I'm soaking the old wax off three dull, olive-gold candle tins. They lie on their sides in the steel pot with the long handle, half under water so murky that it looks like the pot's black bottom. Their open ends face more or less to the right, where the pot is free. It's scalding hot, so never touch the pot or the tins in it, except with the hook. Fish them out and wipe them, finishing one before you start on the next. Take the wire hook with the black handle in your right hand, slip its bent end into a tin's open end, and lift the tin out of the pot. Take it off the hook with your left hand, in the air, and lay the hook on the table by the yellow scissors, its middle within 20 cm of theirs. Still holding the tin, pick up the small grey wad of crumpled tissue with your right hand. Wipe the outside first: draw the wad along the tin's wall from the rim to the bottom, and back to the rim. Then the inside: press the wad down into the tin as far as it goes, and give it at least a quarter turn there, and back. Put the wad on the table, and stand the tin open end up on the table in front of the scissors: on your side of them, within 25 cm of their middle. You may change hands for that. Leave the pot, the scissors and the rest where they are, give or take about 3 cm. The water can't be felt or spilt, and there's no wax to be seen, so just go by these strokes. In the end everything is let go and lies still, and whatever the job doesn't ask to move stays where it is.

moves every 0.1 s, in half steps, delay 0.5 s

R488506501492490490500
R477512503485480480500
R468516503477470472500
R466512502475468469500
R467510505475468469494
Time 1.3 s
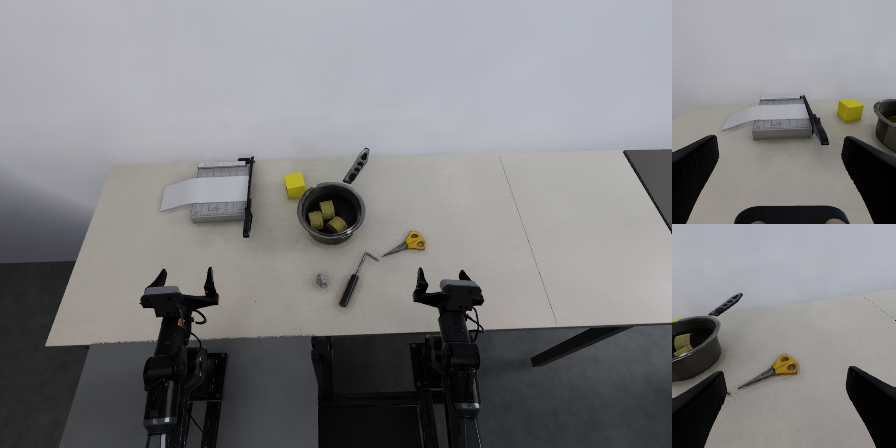C558 R564712347499528596600510498100 L409702344493517598600507506100

R470510504476468465494
R470512504479466464495
R470512504479466464500
R472514505479464464500
R472512505481464465500
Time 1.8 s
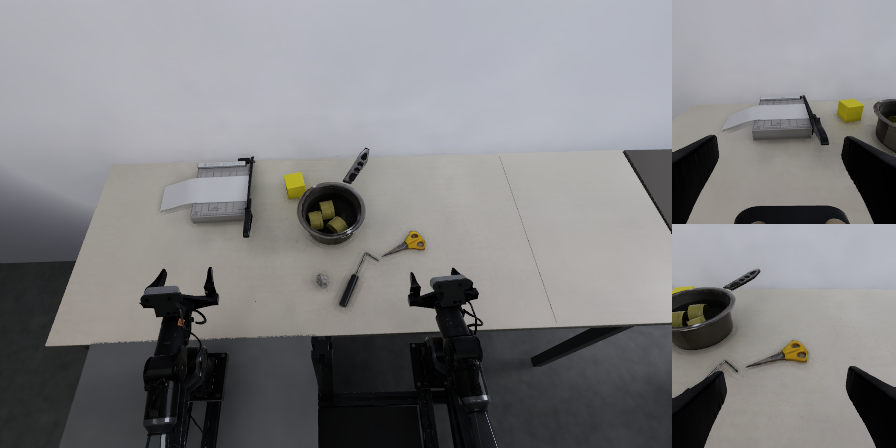C558 R558715347489540591599498513099 L409702344493517598600507506100

R472512505483464464500
R472512505483464464500
R471512507483462464494
R471512507483462464494
R469512506485462465495
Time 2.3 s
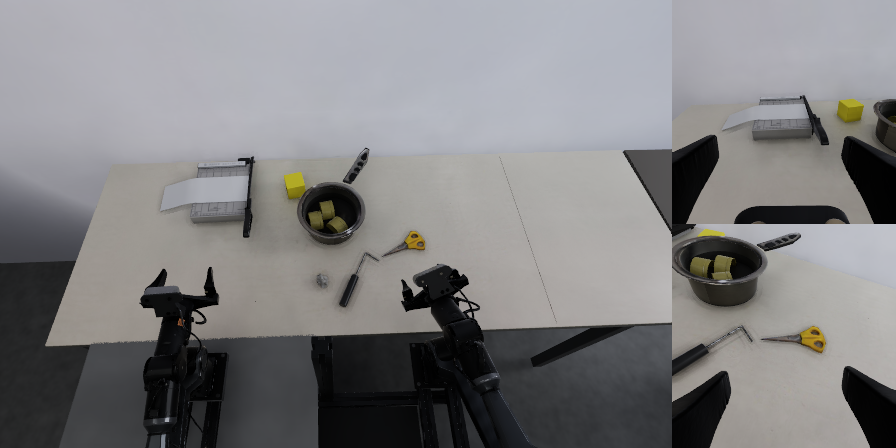C558 R552718347479557580591481537093 L409702344493517598600507506100

R469514506486460467500
R469514506487460466500
R471514507489460466500
R467514505488460468495
R469514506491460467495
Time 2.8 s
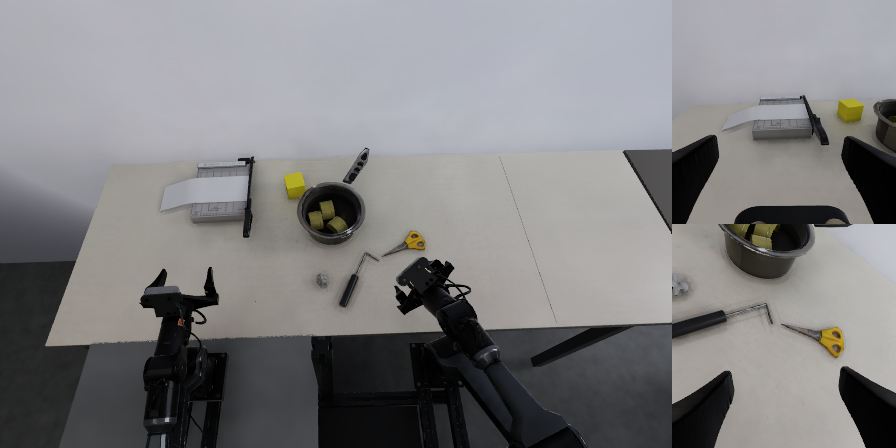C558 R546721347475571566572469561087 L409702344493517598600507506100

R469514506491458467500
R469514506491458467500
R469514506491456467500
R469516506492456468500
R468516508494456469494
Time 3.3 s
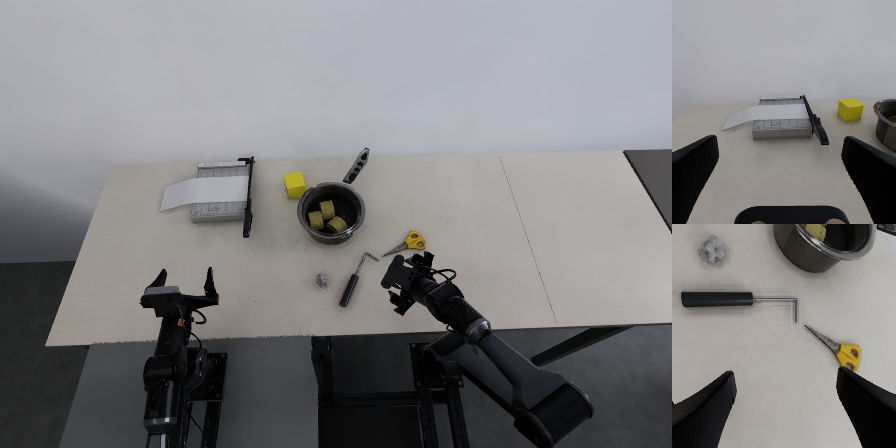C558 R539724348475582552546463581082 L409702344493517598600507506100

R466516507494456469494
R466516507494456469494
R466516507494456469500
R468518508496454470500
R466518507496454470500
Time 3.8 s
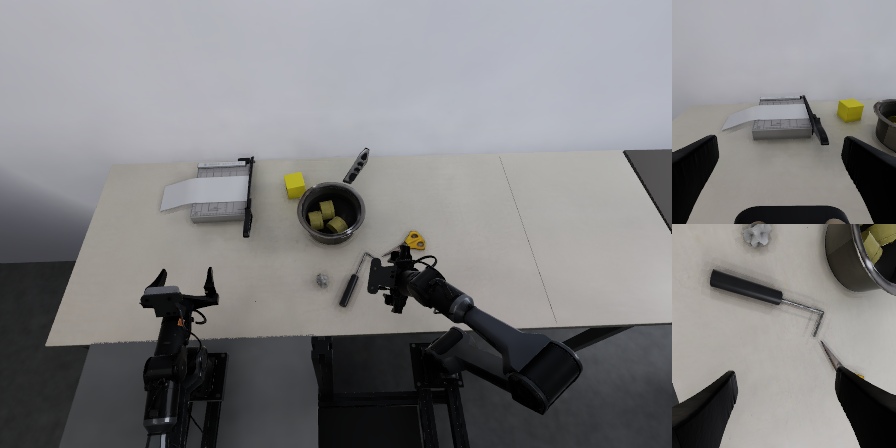C558 R533727349479589540513462592080 L409702344493517598600507506100

R466518507498454471500
R466518507498454471500
R466518507497454472493
R465520509497454472493
R464520508497452472494
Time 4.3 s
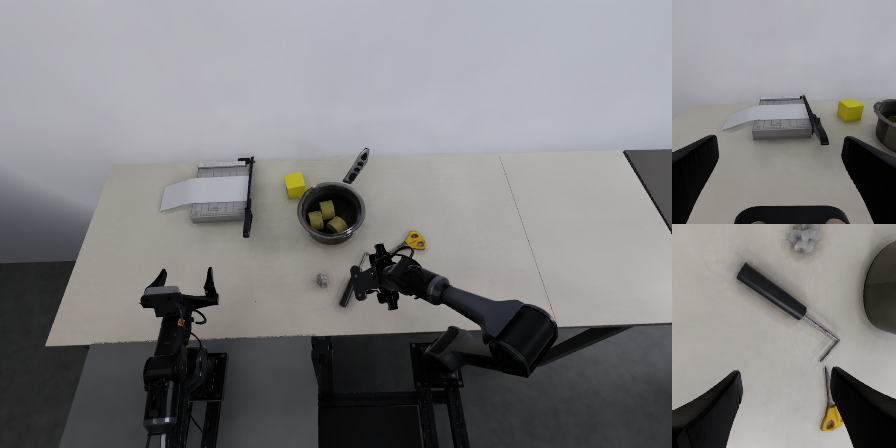C558 R526731349486594531481467592073 L409702344493517598600507506100

R464520508497452472500
R466520507497452472500
R466522507497452472500
R471528507498454471495
R475530506498456471495
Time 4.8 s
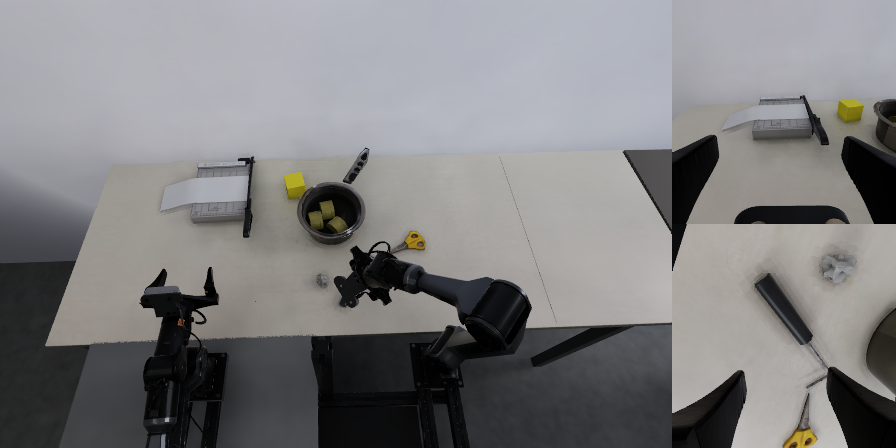C558 R518734351494597525446476580066 L409702344493517598600507506100

R485524504497468477500
R494522504497478483500
R498522504498486486500
R501524503497488488500
R501522503499488488500
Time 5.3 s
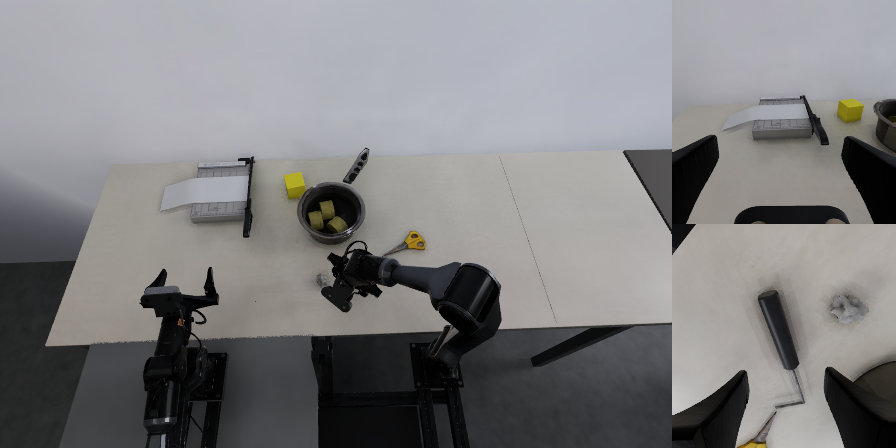C558 R509739352502597523420488559061 L409702344493517598600507506100

R501520503498488490500
R500520504500488491500
R500520504500490491500
R498514504499492493500
R498508505500494496500
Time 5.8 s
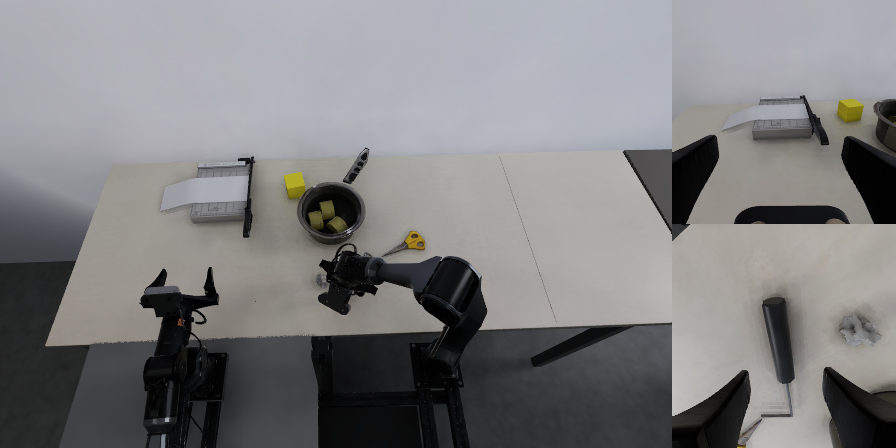C558 R508743352508597521413496548060 L409702344493517598600507506100

R498504505
R498504504
R498504504
R498504504
R498502504
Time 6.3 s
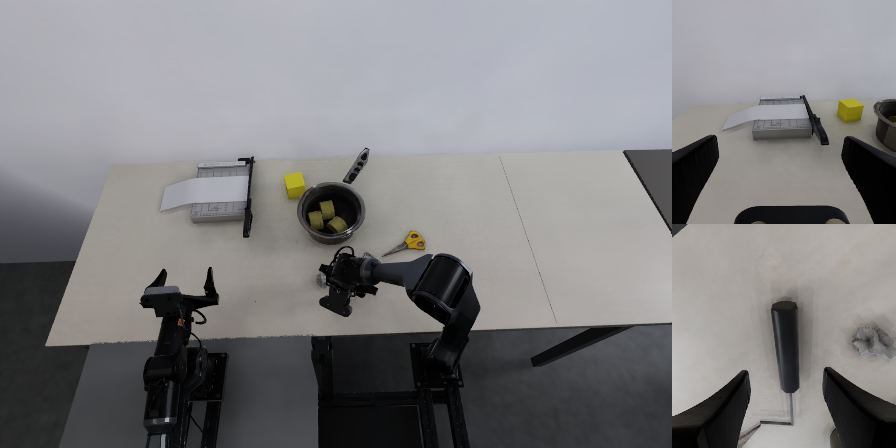C558 R508746352512597520410502544060 L409702344493517598600507506100

hold
hold
hold
hold
R497518497
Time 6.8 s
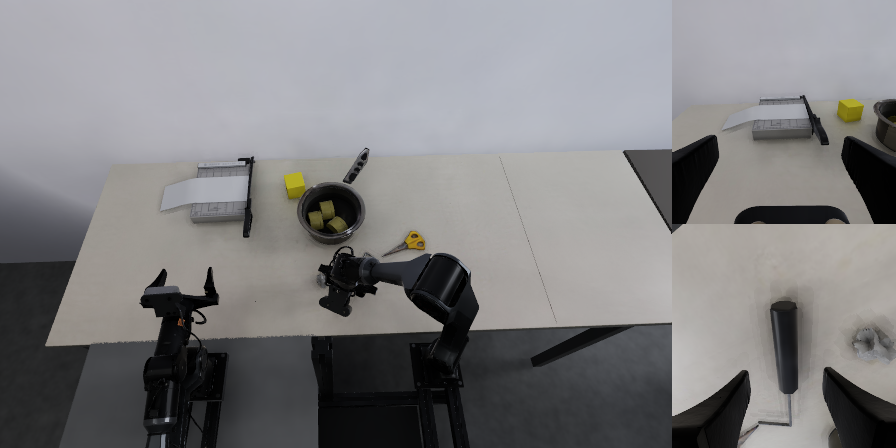C558 R508747352512597520410502543060 L409702344493517598600507506100

R497534492500496500500
R496548489500496500492
R499554487500496500492
R502538490500500500495
R505520494
R506508496
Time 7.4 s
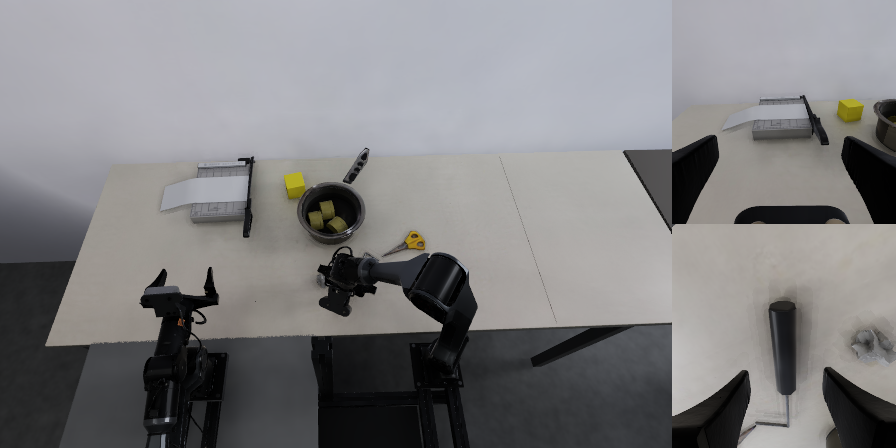C558 R507748352512597521409502542060 L409702344493517598600507506100

R506504496
R507504494
R509504495
R506504496498502499460
R503502497500500500460
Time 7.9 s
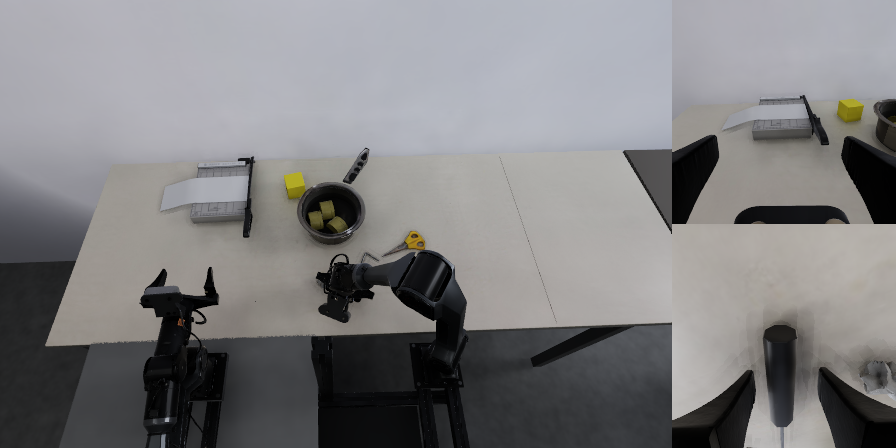C558 R506755351511597522408502539052 L409702344493517598600507506100

R501500498500500500462
R500500500500500500478
R500500500500500500478
R502500501500500500478
R500480500503514508490
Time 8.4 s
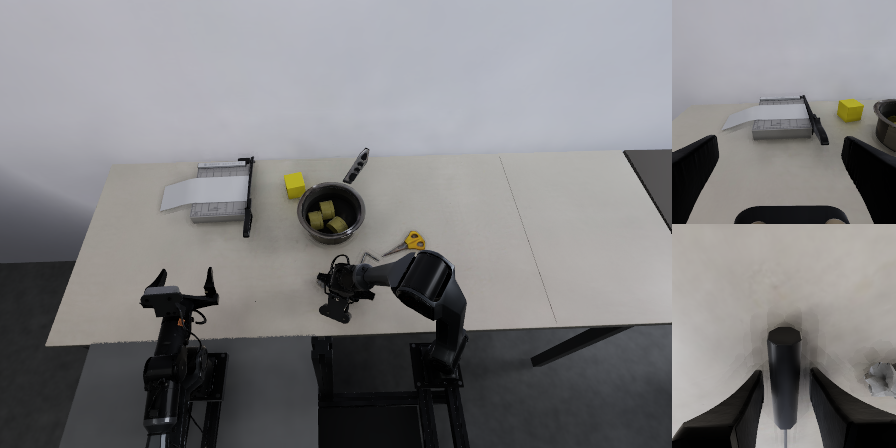C558 R507755351512597521408502539030 L409702344493517598600507506100

R500460500508528517490
R498444504509540524490
R497434507512544527490
R497436512510546526490
R502438516510546526490
R506442520508548526490
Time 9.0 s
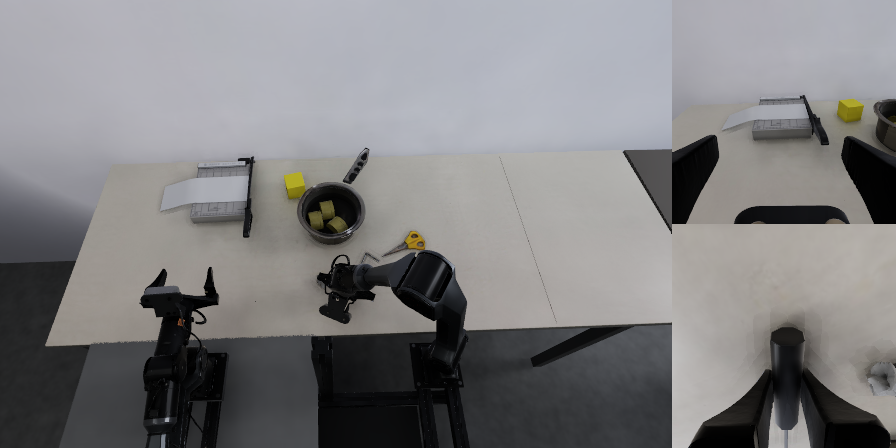C558 R507755351511597522409501542022 L409702344493517598600507506100

R509444524506550525490
R511448529505550524490
R509450533505550524490
R507450538506550525490
R505450542506552525490
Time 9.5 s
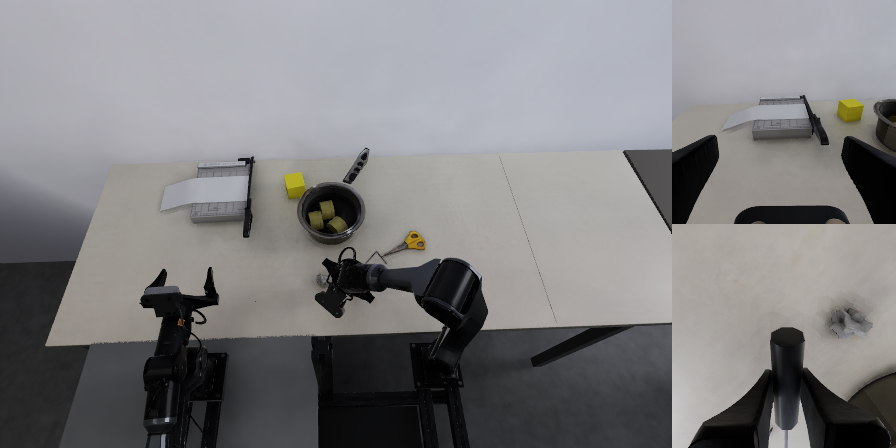C558 R506744352501596528426482564022 L409702344493517598600507506100

R507450543506552527490
R508450545506550527490
R506450545506550527490
R506450545504550526490
R506448545504550526490
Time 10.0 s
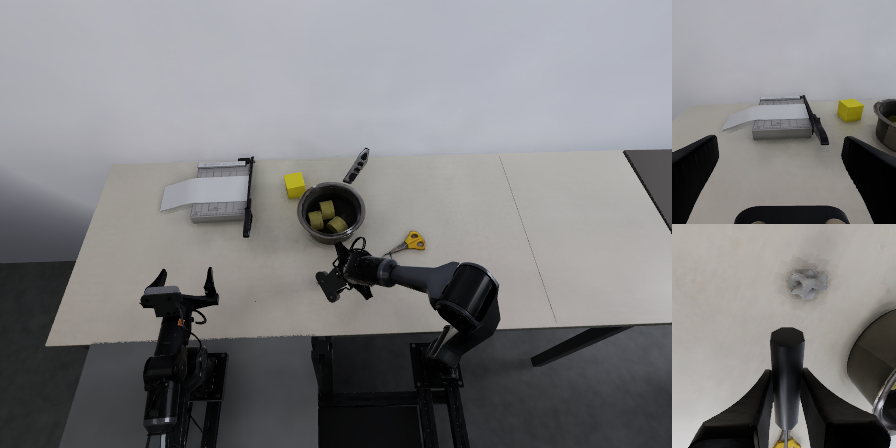C558 R508737357497595531450472582022 L409702344493517598600507506100

R509448544504550526490
R509448544506550527490
R509448544506550527490
R509448544506550527490
R508446545506550527490
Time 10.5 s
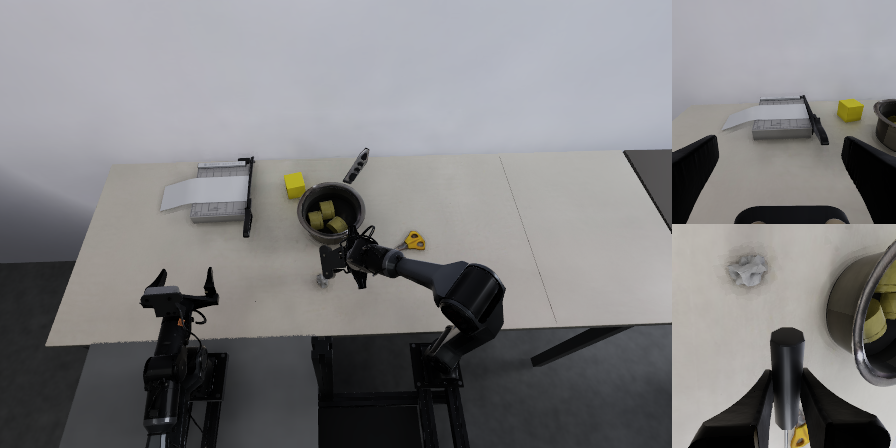C558 R511730365494593535488464593022 L409702344493517598600507506100

R508448545507548529490
R510448546507548529490
R511450544505548528490
R510450546505548528490
R511452544504548530490
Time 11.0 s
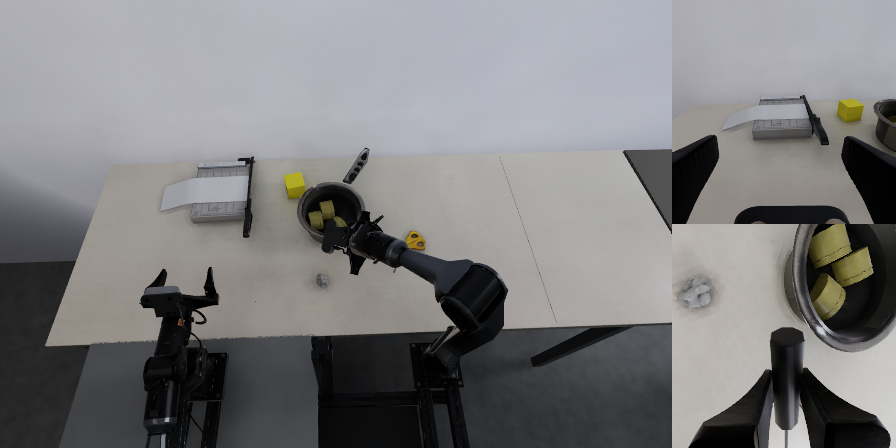C558 R512723373493591540524463590022 L409702344493517598600507506100

R511454544504548530490
R511456544504548530490
R511454544504546530490
R510454546504546530490
R512454547504546530490
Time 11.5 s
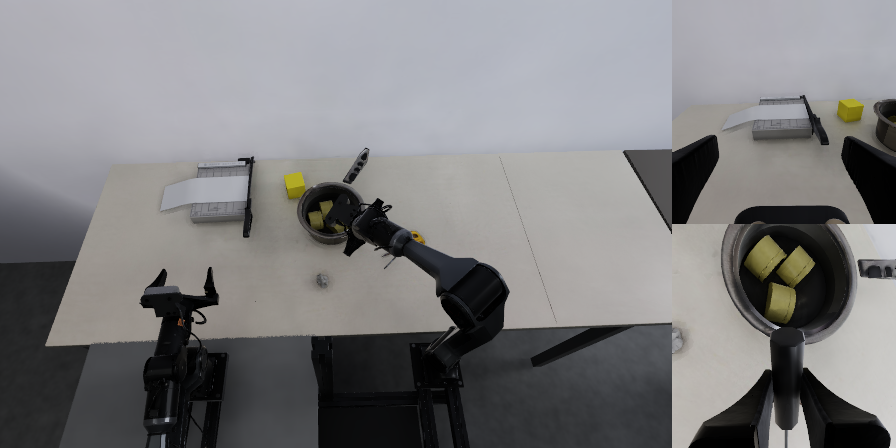C558 R514716381490588546557467575022 L409702344493517598600507506100

R513454545504546530490
R513452545504546530490
R513452545505544533490
R513452545505544533490
R509464533503530523490
